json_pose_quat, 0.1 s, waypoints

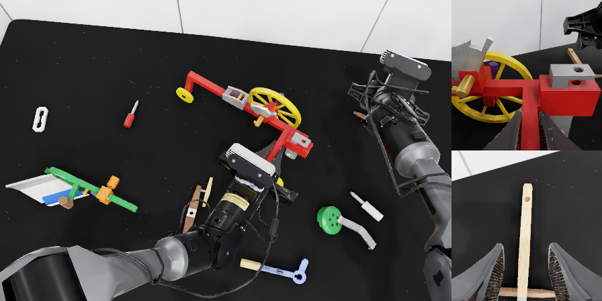R 527 -286 72, 62 -27 -73, -37 -93 2, 34. L 383 -72 99, 86 -44 -26, -46 -89 0, 12. Camera 103 -8 800, 36 3 -93, 9 -100 0
{"right": {"position": [0.527, -0.286, 0.072], "rotation": [0.078, 0.915, -0.174, 0.356], "gripper": 0.034}, "left": {"position": [0.383, -0.072, 0.099], "rotation": [0.143, 0.771, -0.187, 0.592], "gripper": 0.012}}

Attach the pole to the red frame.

{"right": {"position": [0.541, -0.290, 0.059], "rotation": [0.080, 0.907, -0.186, 0.368], "gripper": 0.035}, "left": {"rotation": [0.142, 0.773, -0.187, 0.589], "gripper": 0.000}}
